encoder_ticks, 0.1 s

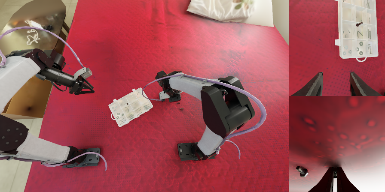R joints 24 119 72 -56 28 -64, 313 -257 14, 1 -50 -86, 100 2 0, 4. L joints 5 110 90 -81 36 64, 331 237 153, -10 -60 -79, -81 -42 42, 33. Camera 108 -32 633, 34 -2 -94, -5 -100 0
2319,3397,2862,1413,2361,1320,4,2101,3296,3074,1130,2463,2777,33

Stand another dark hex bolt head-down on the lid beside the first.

2318,3392,2859,1410,2353,1316,0,2101,3296,3074,1130,2463,2777,32
